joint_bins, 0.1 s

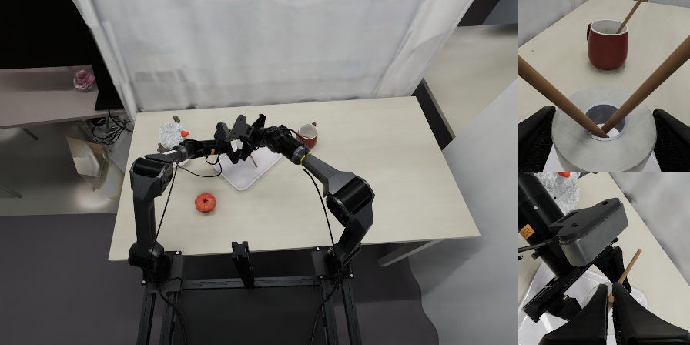R joints 34 98 -81 5 29 -37, 389 4 253, 57 50 -65, 81 -47 35, 4. L joints -15 128 -75 78 -52 -45, 440 0 130, 31 -89 -33, -94 -33 2, 74. Camera -187 -41 1041, 48 -1 -88, -4 -100 -1

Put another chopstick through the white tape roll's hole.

128 130 135 128 116 125 0 128 128 128 128 128 128 83
